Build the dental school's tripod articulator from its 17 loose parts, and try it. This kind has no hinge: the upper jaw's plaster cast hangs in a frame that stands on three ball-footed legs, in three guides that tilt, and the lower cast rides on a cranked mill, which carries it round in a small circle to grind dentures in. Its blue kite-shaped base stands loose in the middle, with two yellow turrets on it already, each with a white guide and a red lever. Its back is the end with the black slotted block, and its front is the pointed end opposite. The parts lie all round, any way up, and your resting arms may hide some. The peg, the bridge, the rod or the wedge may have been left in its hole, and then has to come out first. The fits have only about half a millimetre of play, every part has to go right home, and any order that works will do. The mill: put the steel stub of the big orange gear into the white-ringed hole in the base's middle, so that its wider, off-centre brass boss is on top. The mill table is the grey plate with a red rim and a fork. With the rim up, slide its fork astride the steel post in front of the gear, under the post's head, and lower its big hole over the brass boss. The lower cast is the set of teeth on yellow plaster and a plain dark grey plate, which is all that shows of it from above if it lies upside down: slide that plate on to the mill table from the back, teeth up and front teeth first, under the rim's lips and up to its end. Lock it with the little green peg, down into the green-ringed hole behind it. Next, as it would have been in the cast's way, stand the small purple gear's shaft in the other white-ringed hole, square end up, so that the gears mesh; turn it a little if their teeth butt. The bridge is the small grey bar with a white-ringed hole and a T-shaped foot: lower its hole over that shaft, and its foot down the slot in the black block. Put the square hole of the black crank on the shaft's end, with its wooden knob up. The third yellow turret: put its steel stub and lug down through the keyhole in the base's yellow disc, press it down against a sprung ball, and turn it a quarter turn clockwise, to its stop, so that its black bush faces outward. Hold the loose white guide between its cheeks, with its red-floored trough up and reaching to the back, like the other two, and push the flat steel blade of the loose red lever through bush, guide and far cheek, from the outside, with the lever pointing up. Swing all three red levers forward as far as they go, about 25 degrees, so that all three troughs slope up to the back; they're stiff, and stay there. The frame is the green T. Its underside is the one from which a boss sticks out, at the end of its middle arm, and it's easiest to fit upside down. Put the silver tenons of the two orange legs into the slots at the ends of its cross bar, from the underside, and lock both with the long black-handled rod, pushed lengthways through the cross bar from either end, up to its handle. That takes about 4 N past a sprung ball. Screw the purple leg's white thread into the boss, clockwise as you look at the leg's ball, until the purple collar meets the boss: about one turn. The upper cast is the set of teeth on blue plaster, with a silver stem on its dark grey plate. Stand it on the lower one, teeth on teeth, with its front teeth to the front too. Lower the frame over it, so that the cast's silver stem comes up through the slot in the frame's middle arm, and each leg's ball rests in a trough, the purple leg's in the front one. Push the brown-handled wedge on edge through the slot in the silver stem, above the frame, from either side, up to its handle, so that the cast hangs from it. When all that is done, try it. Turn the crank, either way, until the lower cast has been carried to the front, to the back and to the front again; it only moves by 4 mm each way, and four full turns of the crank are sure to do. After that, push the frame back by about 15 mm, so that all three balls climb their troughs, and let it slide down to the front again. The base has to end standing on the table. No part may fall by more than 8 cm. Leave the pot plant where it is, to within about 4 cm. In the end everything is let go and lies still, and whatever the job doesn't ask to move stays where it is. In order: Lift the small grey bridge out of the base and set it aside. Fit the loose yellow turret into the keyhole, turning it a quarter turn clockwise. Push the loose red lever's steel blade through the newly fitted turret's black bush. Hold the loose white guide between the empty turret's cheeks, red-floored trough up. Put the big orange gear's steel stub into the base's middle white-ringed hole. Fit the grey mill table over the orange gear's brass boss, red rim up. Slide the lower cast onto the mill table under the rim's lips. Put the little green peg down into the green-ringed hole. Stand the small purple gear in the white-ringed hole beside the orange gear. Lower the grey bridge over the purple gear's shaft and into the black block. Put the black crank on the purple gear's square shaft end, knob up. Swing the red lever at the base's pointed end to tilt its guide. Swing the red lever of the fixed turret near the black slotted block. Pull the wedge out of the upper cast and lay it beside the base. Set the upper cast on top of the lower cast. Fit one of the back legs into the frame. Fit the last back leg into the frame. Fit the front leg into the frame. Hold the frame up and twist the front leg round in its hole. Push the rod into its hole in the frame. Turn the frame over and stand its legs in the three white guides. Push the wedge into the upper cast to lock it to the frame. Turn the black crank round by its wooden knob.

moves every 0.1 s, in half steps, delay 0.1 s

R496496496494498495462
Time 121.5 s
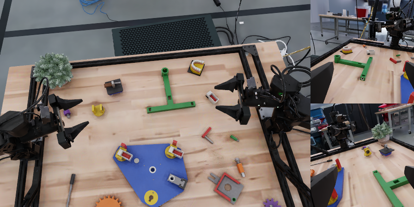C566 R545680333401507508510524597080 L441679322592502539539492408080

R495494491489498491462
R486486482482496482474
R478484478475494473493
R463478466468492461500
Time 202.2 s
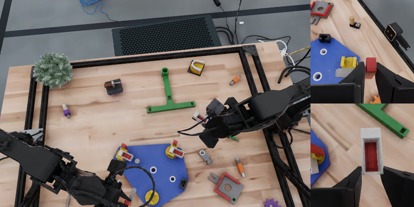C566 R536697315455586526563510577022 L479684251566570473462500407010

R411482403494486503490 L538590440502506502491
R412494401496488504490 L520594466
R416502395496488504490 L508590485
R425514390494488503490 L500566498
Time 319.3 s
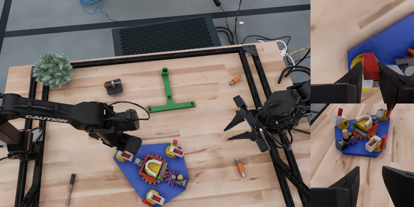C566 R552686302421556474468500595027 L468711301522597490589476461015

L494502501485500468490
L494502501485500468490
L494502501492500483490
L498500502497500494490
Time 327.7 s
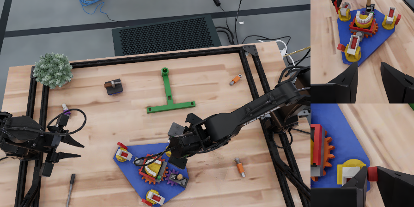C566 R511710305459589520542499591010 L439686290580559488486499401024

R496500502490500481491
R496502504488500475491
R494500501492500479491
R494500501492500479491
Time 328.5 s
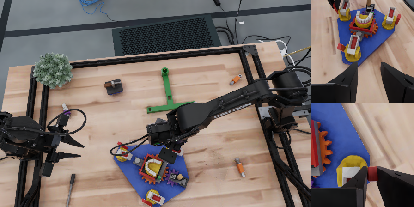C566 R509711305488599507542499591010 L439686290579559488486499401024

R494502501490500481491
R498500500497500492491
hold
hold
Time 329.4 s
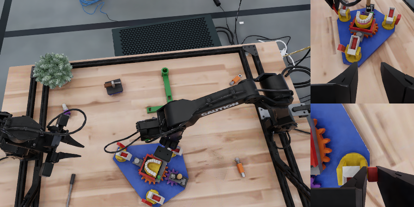C566 R509712306499600503542498591015 L439686290579559488486499401024

hold
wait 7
R500494500 L505498511503494506508
R500486500 L512492521507492511508
R502470500500498502500 L523484549512484523506
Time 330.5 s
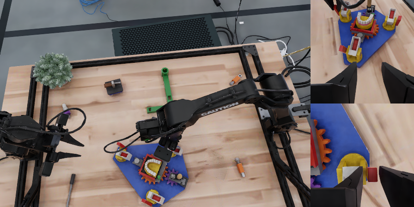C566 R509711306499600503542498591019 L440685291579560490488500401028

R506454499 L531482569515480534500
R519432496499492512500 L541484595514476544500
R531420493496484520500 L545494613511472549500
R551414491497474532500 L541504627505474551500
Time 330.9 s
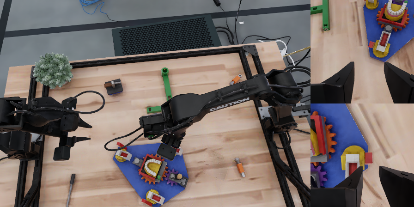C566 R511701305494600502539501592019 L447682307561579507502508400032

R569416491496468540500 L533512628501476548500
R585430493497464546500 L521526633495476546500
R593442495499462548500 L513534626490480541500
R595466498501462550500 L497544626486480537500
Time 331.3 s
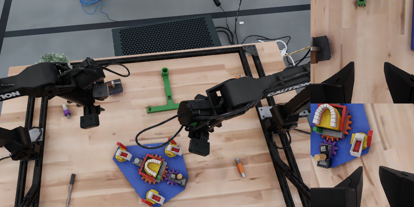C566 R525684304466594494515511598019 L453686333529595514516510402032

R593480499503464553500 L488548623484482535500
R585502499505466555500 L479550606483484528500
R578516500507468555500 L477546590484486522500
R558528500507472547500 L480534560488490515500
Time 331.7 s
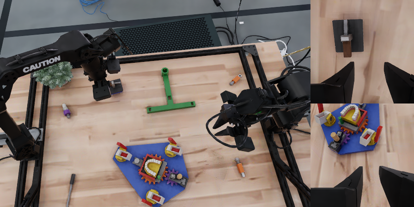C566 R543680303437576483486510598019 L450696356506600505526503404032

R542530498506478541500 L486522541491494509500
R526526497505486529500 L494510516
R516518498502490518500 L497504506
R506506499501496508500
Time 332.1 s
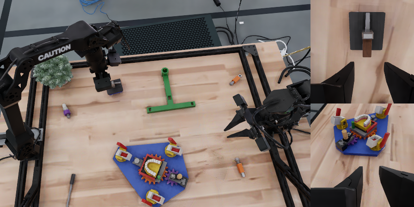C566 R552684303422557475471501596019 L447700363500600500530500404032

hold
hold
hold
hold
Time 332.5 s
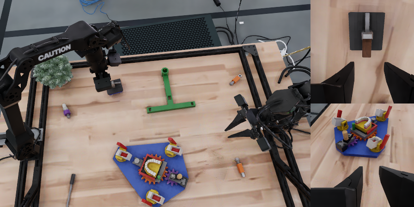C566 R552685302421555475470500595019 L447700363500600500530500404032

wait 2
L502506500
L502512500502500502500
L504524500502502504500
L502530502501502506500
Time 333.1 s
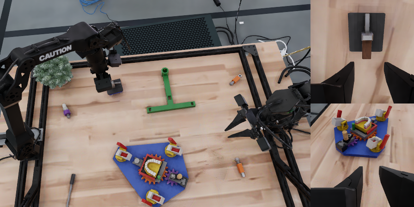C566 R552685302421555475470500595019 L448702363500600500529500404032

L502534502
L502530502
L500526502502500502500
L500518500
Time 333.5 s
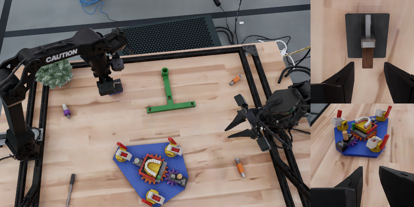C566 R552685302421555475470500595019 L448708363497600500528501404032

L500514500
L502512500
L500512502
L498510502500500502500
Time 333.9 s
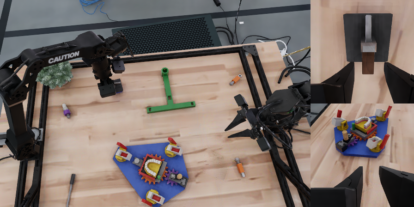C566 R552685302421555475470500595019 L448711363497600501528502404032

L500510500
L500510500
L498510500
L500506500500500500475
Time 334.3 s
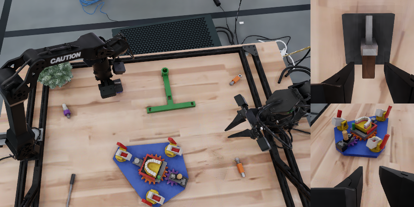C566 R552685302421555475470500595019 L448713363496600501528502404032

L500502500500500500475
L500500502500500500485
L500500502502500500494
L500500502502500500494
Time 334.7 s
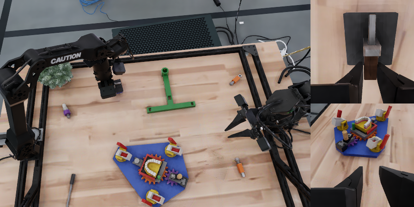C566 R552685302421555475470500595019 L448713363496600501528502404013

L500500500500500500494
hold
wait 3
L496500498
L492500497
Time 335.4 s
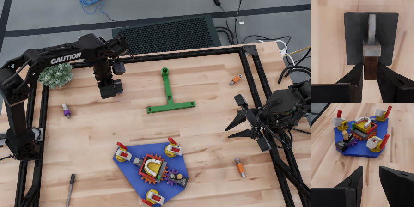C566 R552685302421555475470500595019 L448713363496600501528502404013

L490500497
L492500497
L492500497
L490500497
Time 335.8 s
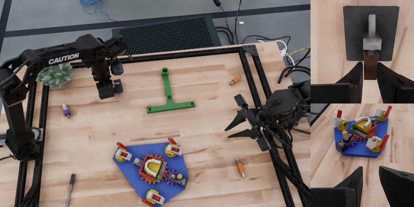C566 R552685302421555475470500595019 L446713363496600501529502404013

L488500497
L492500497
L492500497
L490500497
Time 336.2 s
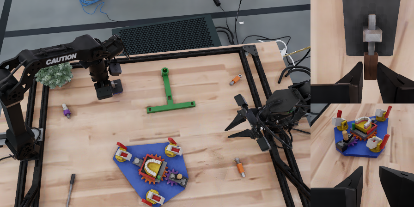C566 R552685302421555475470500595019 L444713362496600501529502404013

L490500497
L492500499
L490500497
L490502497
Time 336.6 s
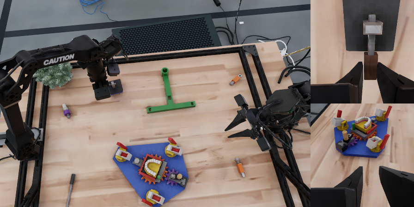C566 R552685302421555475470500595019 L443713362496600501529502404013

L490500497
L492500497
L492500495
L490502497
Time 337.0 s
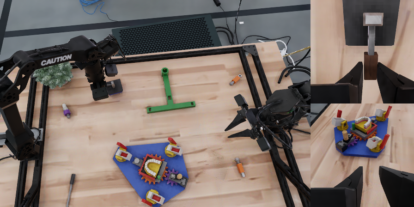C566 R552685302421555475470500595019 L441713361496600501529502404013

L490500497
L492500497
L492500497
L490500497
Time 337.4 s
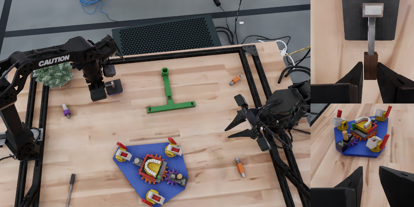C566 R552685302421555475470500595019 L439713361496600501529502404013

L490500497
L490500497
L496500498
hold
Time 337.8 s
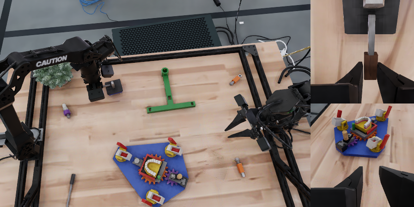C566 R552685302421555475470500595019 L437713360496600501529502404013

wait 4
L500492500
L500484500
L502474498500496500490
L505468492500490500490
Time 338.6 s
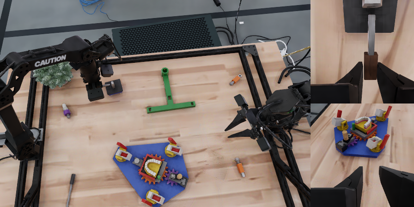C566 R552685302421555475470500595019 L437711360496600501528502404013

L512470479500474500490
L517476468502460500490
L525490452502440498490
L528502441502428496490
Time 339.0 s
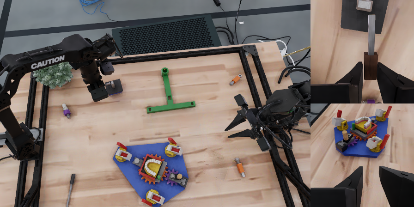C566 R552685302421555475470500595019 L440706355496600501548503412013

L529510435500420496490
L529514435500418496490
L536518439500418496490
L542522444500418496490
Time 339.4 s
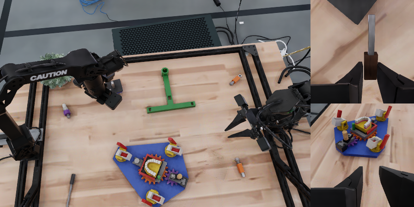C566 R552685302421555475470500595019 L446708343497600502587504450013

L557528450498418496490
L565534452498416496490
L573538453498416496490
L575540451498418496490
